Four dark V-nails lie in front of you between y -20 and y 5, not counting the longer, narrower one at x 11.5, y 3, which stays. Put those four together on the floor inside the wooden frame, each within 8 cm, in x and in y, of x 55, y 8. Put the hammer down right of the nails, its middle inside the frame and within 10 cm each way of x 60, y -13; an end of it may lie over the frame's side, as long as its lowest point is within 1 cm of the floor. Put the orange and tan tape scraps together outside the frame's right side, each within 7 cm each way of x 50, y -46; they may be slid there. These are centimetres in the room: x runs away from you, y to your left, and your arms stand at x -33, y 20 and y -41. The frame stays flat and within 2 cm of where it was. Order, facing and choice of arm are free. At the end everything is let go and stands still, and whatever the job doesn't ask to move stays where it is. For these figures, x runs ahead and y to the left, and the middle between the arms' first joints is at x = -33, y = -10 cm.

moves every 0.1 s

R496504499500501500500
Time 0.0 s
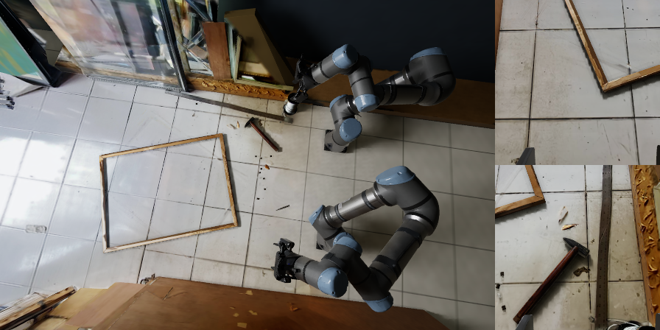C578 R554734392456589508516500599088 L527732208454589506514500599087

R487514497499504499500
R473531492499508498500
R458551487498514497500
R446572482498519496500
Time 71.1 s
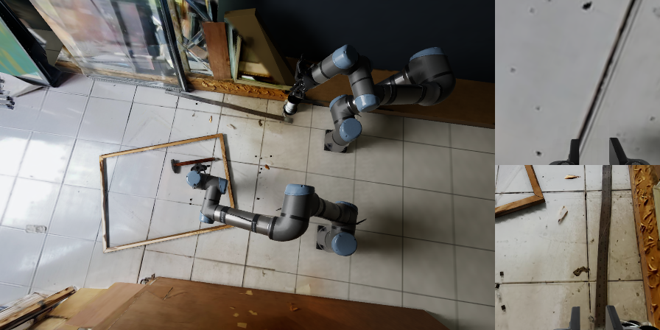C578 R554734392456589508516499599022 L440825289501600500598499522025

L603488547
L612490542500498501500
L627492540
L603494530
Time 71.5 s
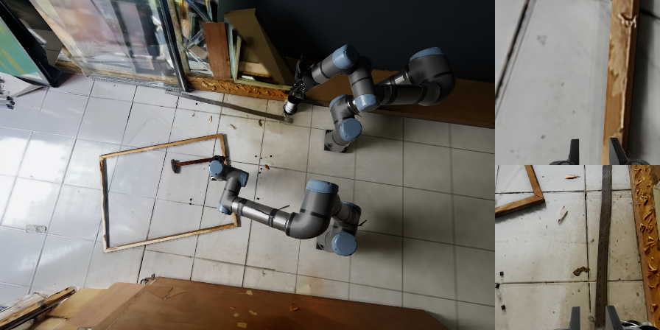C578 R554734392456589508516499599022 L469822302500600500597500524025

L609496524500498500500
L611499518
L616501513
L616502509501498500500
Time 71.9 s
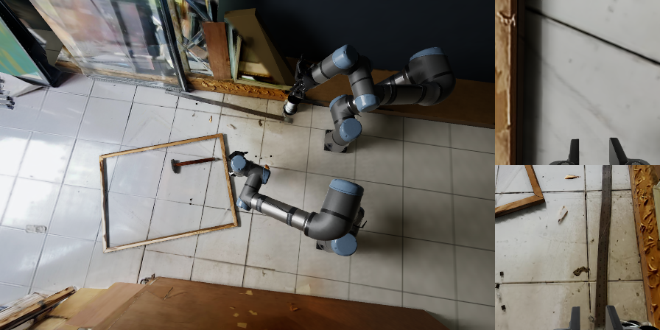C578 R554734392456589508516499599022 L495822307500600499597500525025

L607503504
L590504501
L568503499
L544502498
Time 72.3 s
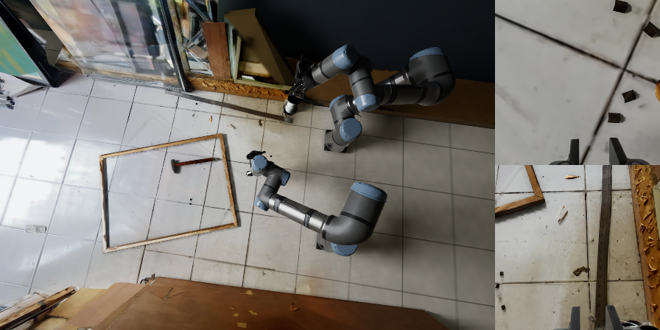C578 R554734392456589508516499599022 L516823307500600500596500526025

L526501499
L514500499
L507500500
L504500500
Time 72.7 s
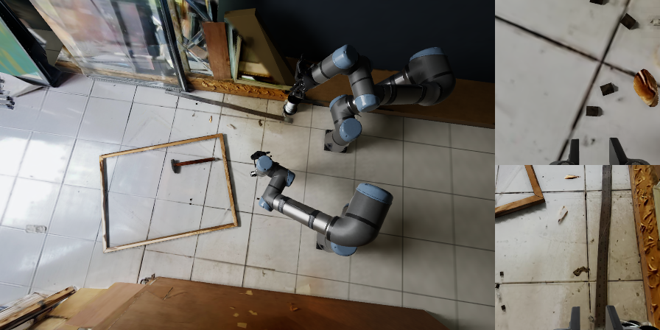C578 R554734392456589508516499599022 L522823307500600500596500527025

L502500501
hold
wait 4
L498512504500503500500
L497536510500510500500
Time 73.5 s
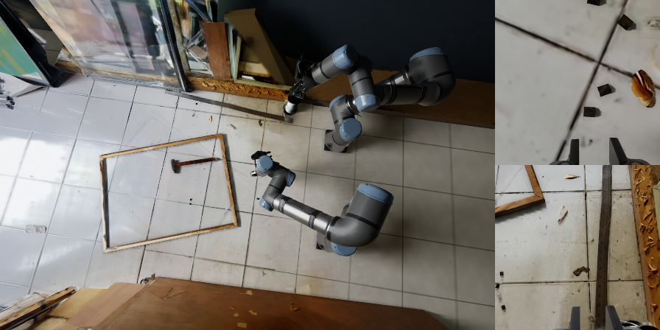C578 R554734392456589508516499599022 L522824308500600500597500526025

L497549514499514500500
L498545512499512500500
L499533508499509500500
L500520504499505500500
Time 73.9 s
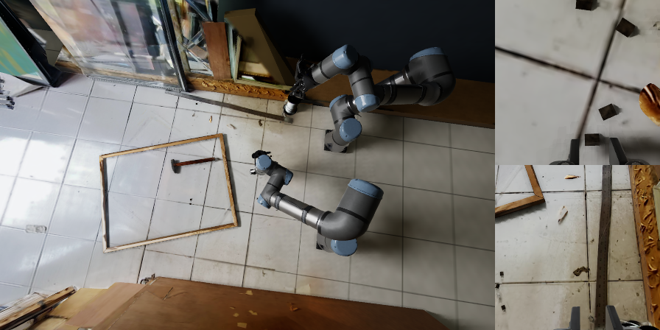C578 R554734392456589508516499599022 L522833311500600500599500517025

L500511501
L500506500
L500504500
L500503500
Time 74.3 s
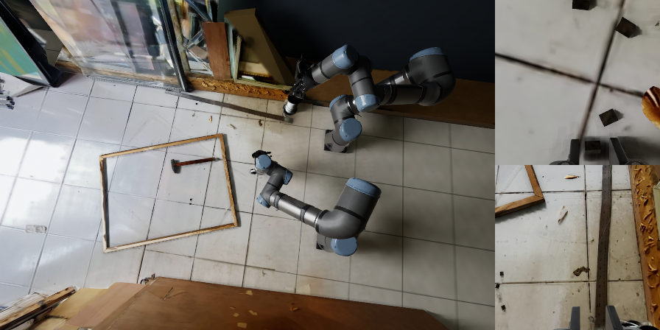C578 R554734392456589508516499599022 L522835311500600500599500515025

hold
hold
hold
hold
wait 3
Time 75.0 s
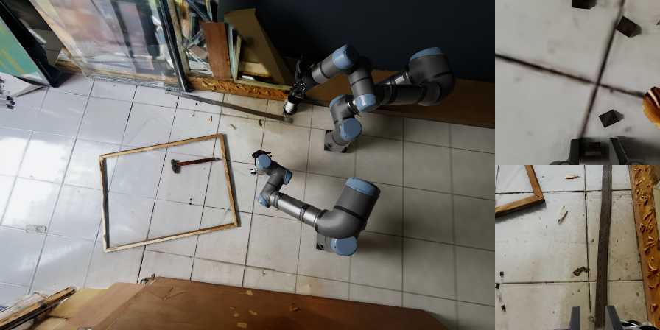C578 R554734392456589508516499599022 L522836311500600499599500515025

L500499500501500500474
L500499499501500500474
L500499499501500500474
hold
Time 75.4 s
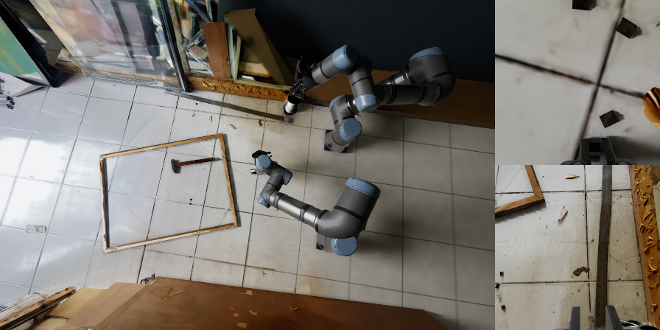C578 R554734392456589508516499599022 L522835311500600500599500515011

L501500499500500500488
L501500500500500500489
L501501500500500500489
L500501500500500500489
hold
L496486501
L490458502
L488443502
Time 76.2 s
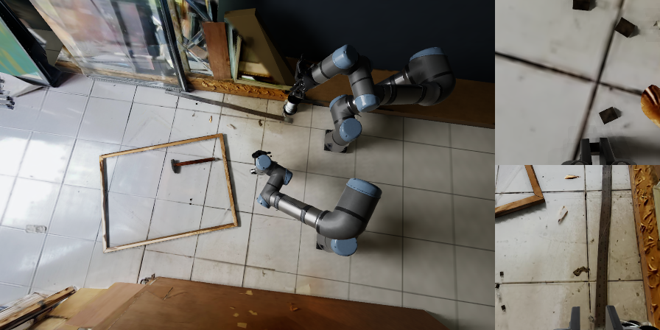C578 R554734392456589508516499599022 L521832311500600500599500515010

L489448502
L492462501
L496477500
L498488500
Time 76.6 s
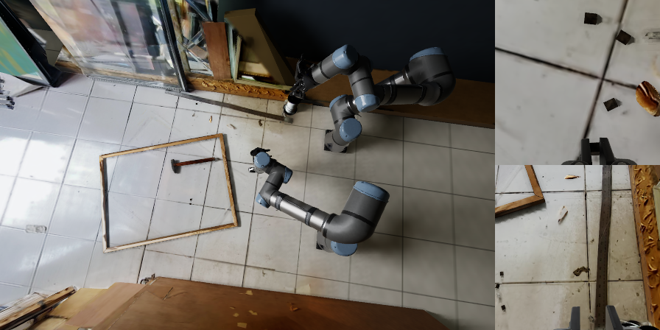C578 R554734392456589508516499599022 L519822311500600500599500515010

L499494500
hold
L500503500
L500504500
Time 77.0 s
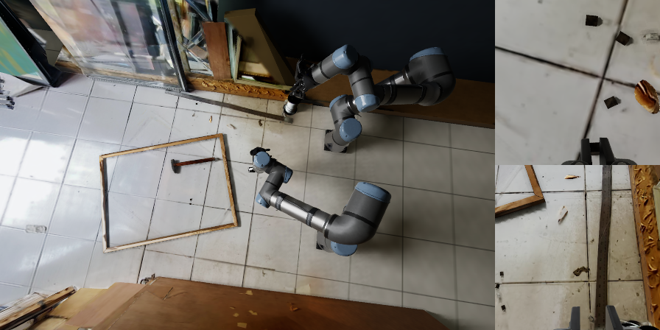C578 R554734392456589508516499599022 L519820311500600500599500515010

L500505500
L500504500
L501505500
L501504500
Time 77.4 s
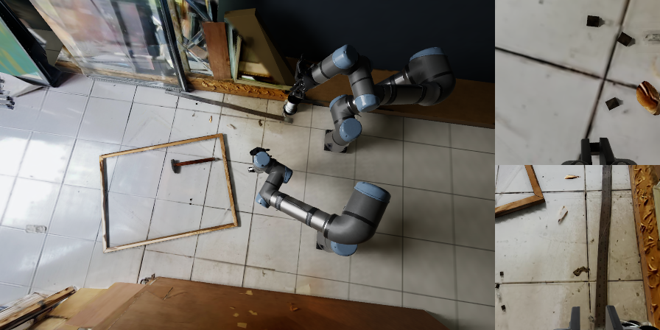C578 R554734392456589508516499599022 L518820311500600501599500515010

L501502500
hold
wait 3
L496499500
L484498501
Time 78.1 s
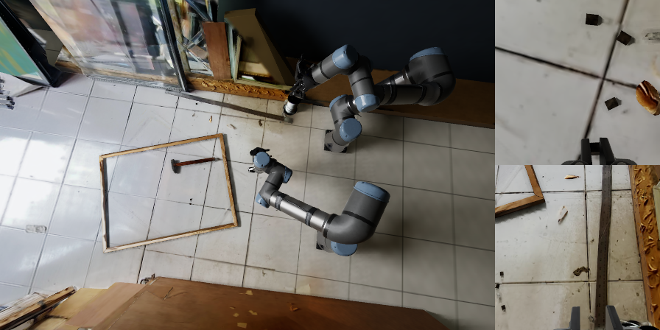C578 R554734392456589508516499599022 L519821311500600500599500515010

L464497502
L440497501
L416498499500499500490
L394500495
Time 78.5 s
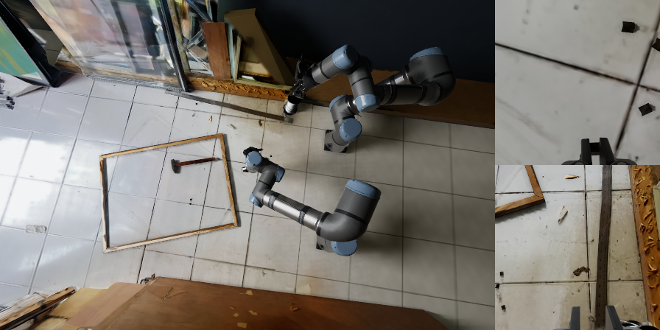C578 R554734392456589508516499599022 L507821312500600500599500515010

L376503488
L400503488
L392506481500498500490
L386509473
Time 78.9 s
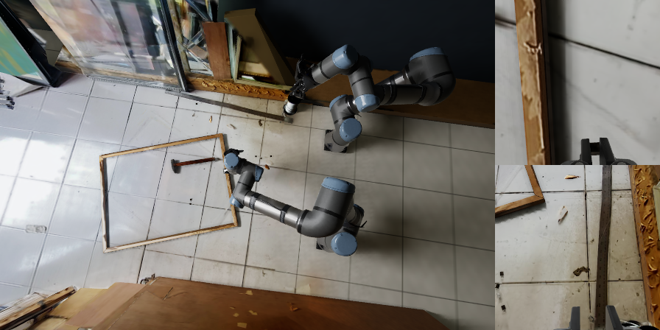C578 R554734392456589508516499599022 L480821309500600500599500516010

L373513462
L398511467
L396515458500498500490
L397518451
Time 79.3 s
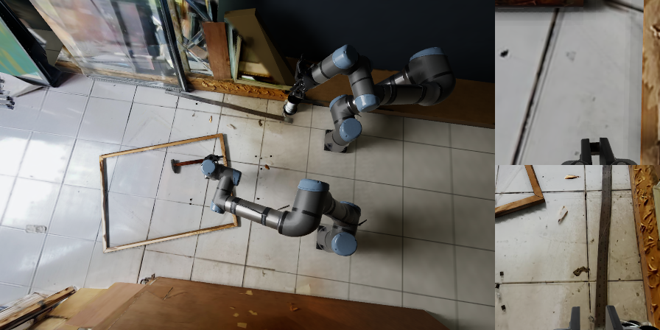C578 R554734392456589508516499599022 L456824302500600500599500517010

L395521442
L397523436500498500490
L406524434
L420523438
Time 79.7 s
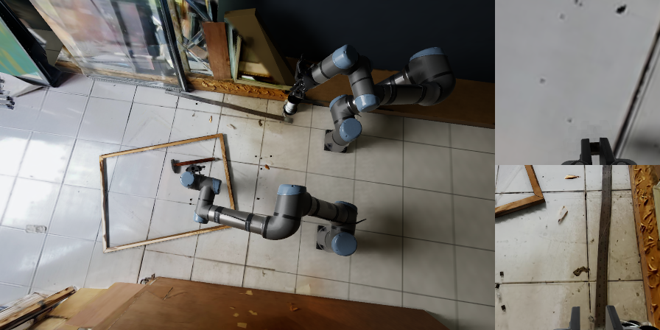C578 R554734392456589508516499599022 L432829289501600500598499519010

L437520446500498500490
L455515458
L472510472
L484506483
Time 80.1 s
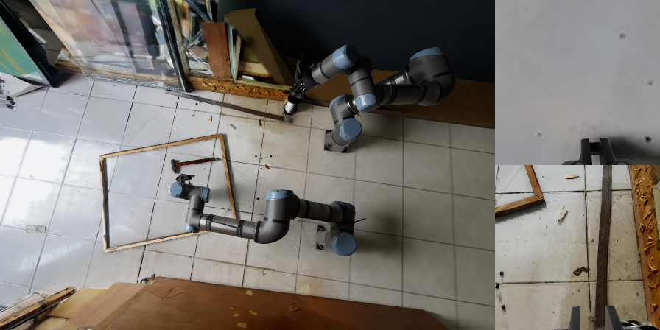C578 R554734392456589508516499599022 L417833276501600500598499520010

L491503491
L495502495
L497501497
L498501498
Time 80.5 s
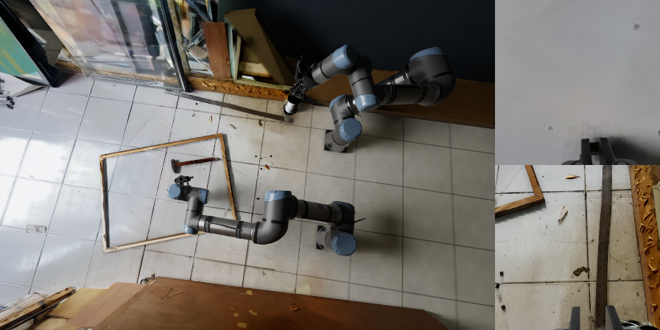C578 R554734392456589508516499599022 L416834275501600500598499520010

hold
hold
hold
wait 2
L501499501500500500515
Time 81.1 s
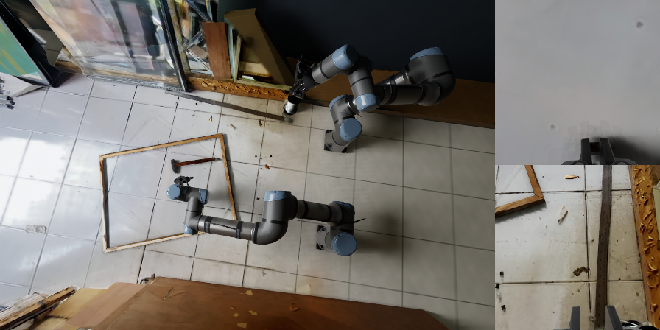C578 R554734392456589508516499599022 L415834274501600500598499520010

L501499501500500500515
L501493501500500500515
L501487501500500500515
L500485501500500501508
